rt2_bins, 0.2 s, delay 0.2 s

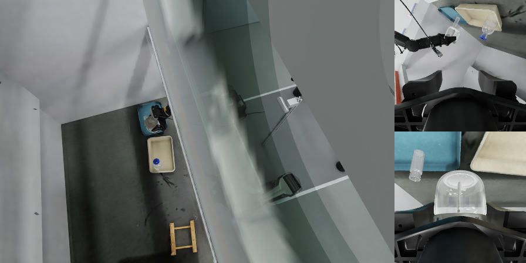R 588 -275 157, 77 0 -63, 1 100 1, 80. L 428 148 248, 48 -86 -20, 72 51 -47, 66. Camera 522 328 1325, -13 -37 -92, -94 33 0

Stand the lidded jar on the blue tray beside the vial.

0 122 93 125 128 128 109 136 128 128 128 128 128 128 60
